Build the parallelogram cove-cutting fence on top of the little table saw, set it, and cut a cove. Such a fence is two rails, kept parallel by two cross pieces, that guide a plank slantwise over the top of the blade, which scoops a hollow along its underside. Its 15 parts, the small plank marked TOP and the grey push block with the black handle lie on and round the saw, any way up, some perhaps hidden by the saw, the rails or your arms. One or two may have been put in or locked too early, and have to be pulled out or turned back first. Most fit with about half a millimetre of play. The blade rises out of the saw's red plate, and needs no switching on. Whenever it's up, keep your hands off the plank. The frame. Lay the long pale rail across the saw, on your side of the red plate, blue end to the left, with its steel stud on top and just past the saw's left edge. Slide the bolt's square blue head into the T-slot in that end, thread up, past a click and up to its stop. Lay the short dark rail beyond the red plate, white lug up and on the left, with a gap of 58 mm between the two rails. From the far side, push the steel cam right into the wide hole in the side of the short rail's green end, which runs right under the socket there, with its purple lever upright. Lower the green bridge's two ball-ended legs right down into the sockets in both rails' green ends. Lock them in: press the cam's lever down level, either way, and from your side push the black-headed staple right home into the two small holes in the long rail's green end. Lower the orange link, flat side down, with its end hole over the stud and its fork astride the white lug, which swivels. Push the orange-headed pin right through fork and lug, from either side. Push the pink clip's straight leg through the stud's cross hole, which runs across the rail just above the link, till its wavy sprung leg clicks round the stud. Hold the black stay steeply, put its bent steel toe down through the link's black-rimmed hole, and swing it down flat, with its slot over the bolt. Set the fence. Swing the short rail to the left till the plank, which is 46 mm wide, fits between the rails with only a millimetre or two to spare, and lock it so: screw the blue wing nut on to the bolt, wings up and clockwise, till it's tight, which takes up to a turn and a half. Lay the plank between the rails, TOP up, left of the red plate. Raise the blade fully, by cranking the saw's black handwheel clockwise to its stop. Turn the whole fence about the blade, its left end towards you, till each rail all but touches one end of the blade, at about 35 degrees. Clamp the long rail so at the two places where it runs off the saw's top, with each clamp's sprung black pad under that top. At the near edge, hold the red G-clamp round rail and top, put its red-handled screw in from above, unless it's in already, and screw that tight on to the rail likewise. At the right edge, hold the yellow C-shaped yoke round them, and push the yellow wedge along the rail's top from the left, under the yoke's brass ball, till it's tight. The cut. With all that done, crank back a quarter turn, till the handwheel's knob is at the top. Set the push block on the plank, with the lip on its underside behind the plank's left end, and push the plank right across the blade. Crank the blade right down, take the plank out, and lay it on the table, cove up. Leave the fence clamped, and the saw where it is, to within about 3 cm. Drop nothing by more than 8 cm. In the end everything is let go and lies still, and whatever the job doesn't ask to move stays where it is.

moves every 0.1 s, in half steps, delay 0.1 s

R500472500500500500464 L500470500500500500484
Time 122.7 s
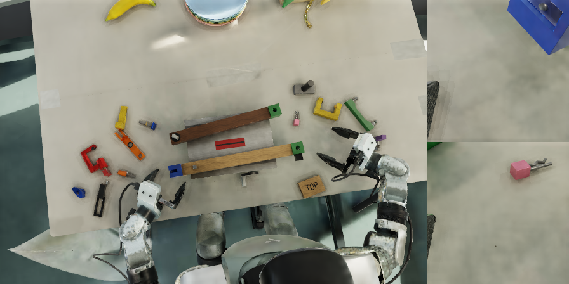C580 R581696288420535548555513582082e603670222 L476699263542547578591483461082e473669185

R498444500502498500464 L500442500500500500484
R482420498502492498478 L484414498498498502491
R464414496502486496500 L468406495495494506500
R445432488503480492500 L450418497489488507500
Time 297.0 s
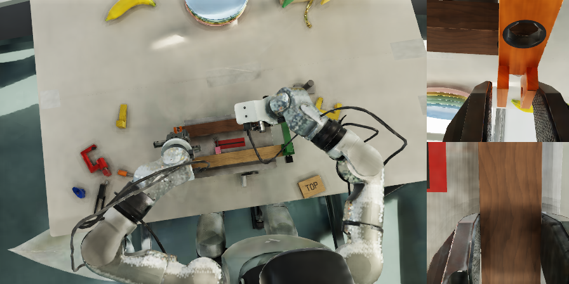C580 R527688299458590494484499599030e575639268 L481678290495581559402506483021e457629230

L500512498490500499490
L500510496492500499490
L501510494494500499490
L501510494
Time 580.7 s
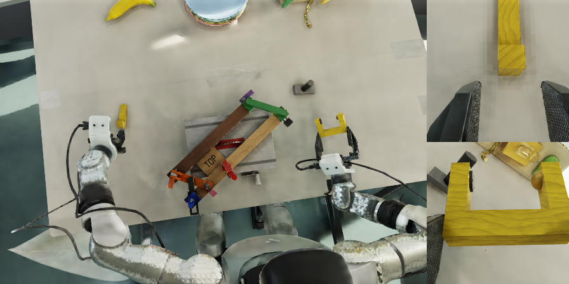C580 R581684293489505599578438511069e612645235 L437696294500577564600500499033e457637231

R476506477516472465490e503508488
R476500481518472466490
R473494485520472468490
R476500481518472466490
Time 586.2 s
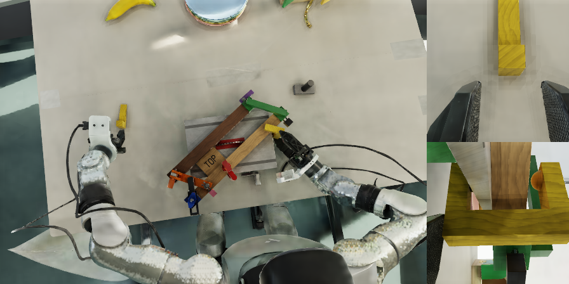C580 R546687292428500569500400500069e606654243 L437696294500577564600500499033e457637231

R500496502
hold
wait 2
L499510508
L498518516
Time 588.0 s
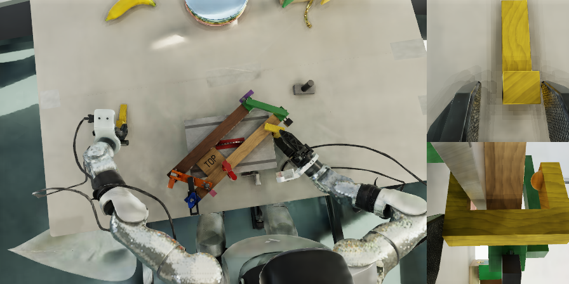C580 R546687292428499569500400500069e606653243 L436704300500577564600501499033e463647240

hold
hold
hold
L502500500498498500466
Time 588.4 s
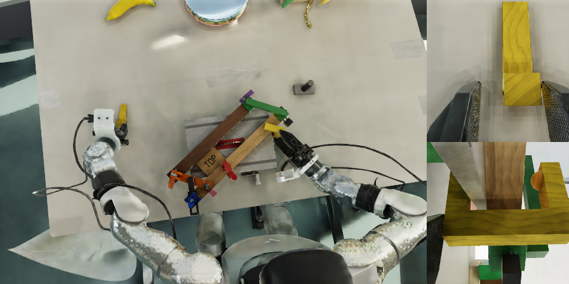C580 R546687292428499569500400500069e606653243 L436703300500577564600501500033e463647240

L500500500498498500466
L502500500500500500480
L500498500500500500483
L502500500500500500483
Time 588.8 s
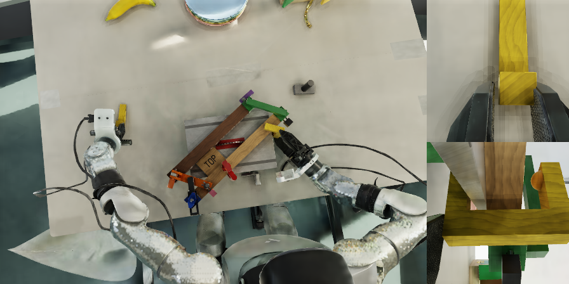C580 R546687292428499569500400500069e606653243 L437704300500577564600500500018e463647240

L498500500500500500483
hold
hold
hold
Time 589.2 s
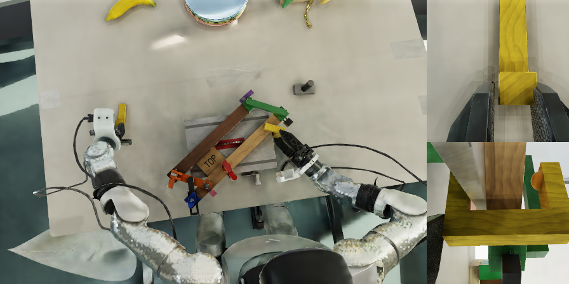C580 R546687292428499569500400500069e606653243 L436703301499577564600501500018e463646240

hold
L510468499498502498490
L518434500
L546412501495510491490
L568412499489516487490
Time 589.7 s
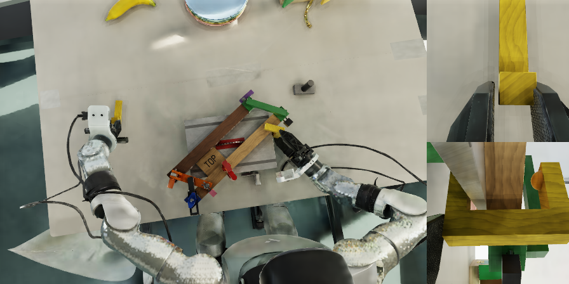C580 R546687292428499569500400500069e606653243 L437694301500576565600499501018e460639238

L579410496485518486490
L575410494485518486490
L573410492485518486490e505458492
L573408494487516487490e510462501
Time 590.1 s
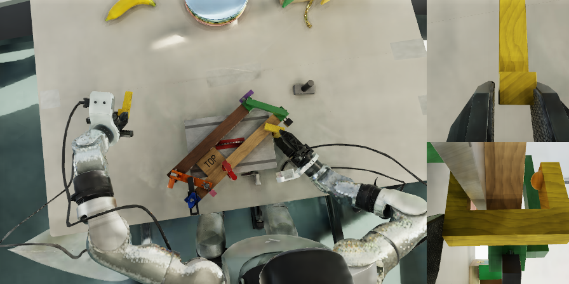C580 R546687292428499569500400500069e606653243 L448676301512579560599491492018e460627235

L587414495489520487490
L603424495490526485490
L606460491490528485490
L600482491491528487490
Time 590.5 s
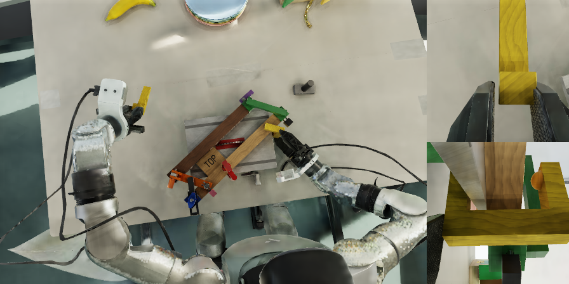C580 R546687292428499569500400500069e606653243 L462662300525581553597482482018e462620235

L597492492493528487490
L601488495497530490490
L599488493499530490490
L598488490499530490490
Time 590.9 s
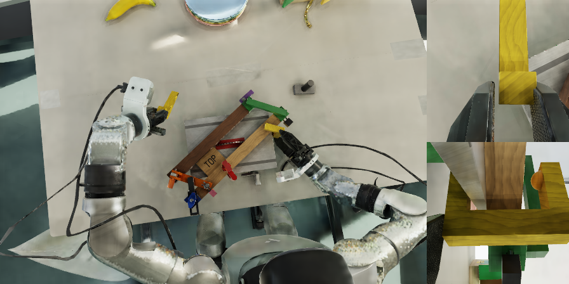C580 R546687292428499569500400500069e606653243 L477662298537582544592475470018e463619237

L600488487501534492490
L600486485503534492490
L596486482505534492490
L595484480509536495490
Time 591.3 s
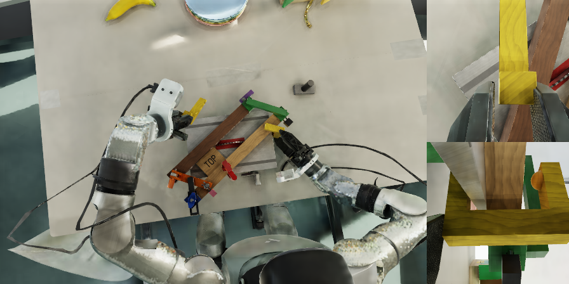C580 R546687292428499569500400500069e606653243 L492662295546582534585470456018e464619239

L595484478511540495490e504510515
L585486481510534497490e506514515
L583484479514536500490
L581482475520540502490
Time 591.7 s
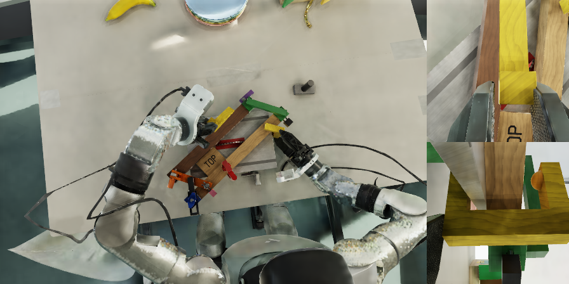C580 R546687292428499569500400500069e606653243 L506662291554580526574469440018e465621241

L563486479516532502490
L558492480520532502490
L563496477524534505490
L565522475528536505490
